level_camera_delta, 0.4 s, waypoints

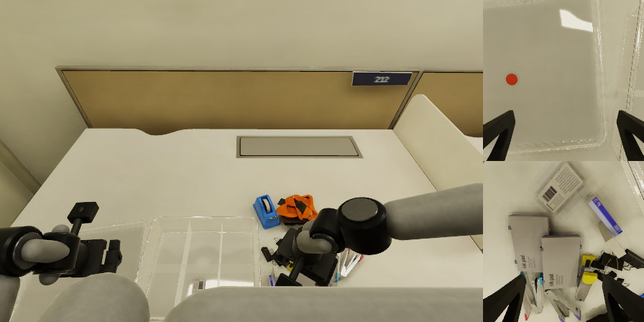R 134 547 204, 6 100 -6, -82 8 56, 68. L -322 535 224, -3 94 35, 100 1 7, 89. Base. Camera 653, 0 70 71, 100 0 0

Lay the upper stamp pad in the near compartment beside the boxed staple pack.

R514512504502504499502 L500500500500500500500 B500500500
